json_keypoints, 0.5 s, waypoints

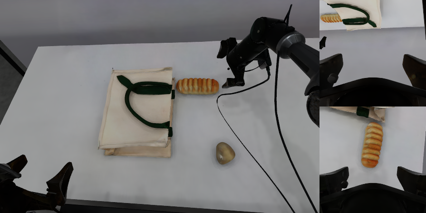R 504 -88 130, 20 36 -91, 95 14 27, 99. L 111 298 312, 88 -7 -47, 8 100 0, 99. Camera 3 -2 733, 51 16 -85, 10 -99 -13
{"right": {"points": [479.2, -131.0, 239.5, 446.7, -95.9, 114.3, 560.5, -79.2, 146.4]}, "left": {"points": [5.4, 306.8, 368.5, 115.5, 357.8, 311.7, 105.8, 238.8, 311.4]}}

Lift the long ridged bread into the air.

{"right": {"points": [492.7, -112.2, 208.0, 455.3, -68.8, 86.8, 571.6, -61.2, 112.4]}}
